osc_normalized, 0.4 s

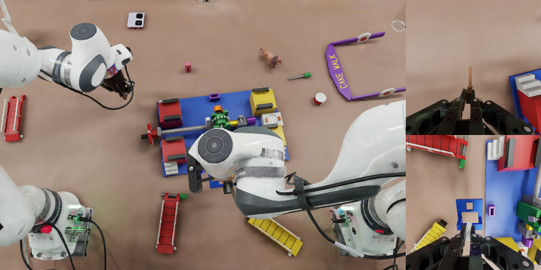R 97 -53 175, 5 -14 -99, 99 14 3, 10. L 429 329 85, 1 -2 -100, -12 -99 2, 9. Camera -94 15 1027, 35 1 -94, 1 -100 -1

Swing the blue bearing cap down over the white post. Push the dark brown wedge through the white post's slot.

[0.262, 0.024, 0.131, 0.104, 0.011, -0.006, 1.00, 0.015, -0.026, 0.034, -0.009, 0.001, -0.217, 0.99]
